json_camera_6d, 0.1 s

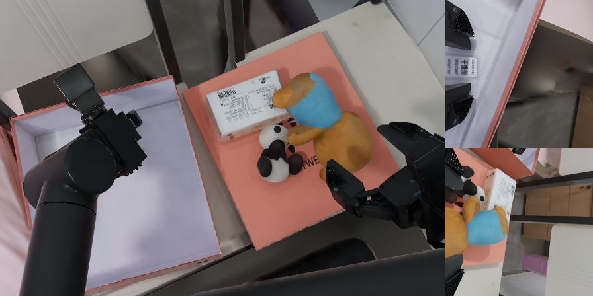R 193 -10 808, -44 -51 74, 83 -55 11, 82. L -212 -27 1014, -23 -8 97, 80 -58 14, 45. Camera 992, 0 -23 -97
{"right": {"position": [0.193, -0.010, 0.808], "rotation": [-0.352, -0.657, -0.667, 0.828, -0.551, 0.106], "gripper": 0.082}, "left": {"position": [-0.212, -0.027, 1.014], "rotation": [-0.550, -0.813, -0.194, 0.804, -0.577, 0.140], "gripper": 0.045}}

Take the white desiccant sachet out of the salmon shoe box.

{"right": {"position": [0.193, -0.010, 0.808], "rotation": [-0.352, -0.657, -0.667, 0.828, -0.551, 0.106], "gripper": 0.082}, "left": {"position": [-0.211, -0.028, 1.012], "rotation": [-0.550, -0.813, -0.194, 0.805, -0.577, 0.139], "gripper": 0.020}}
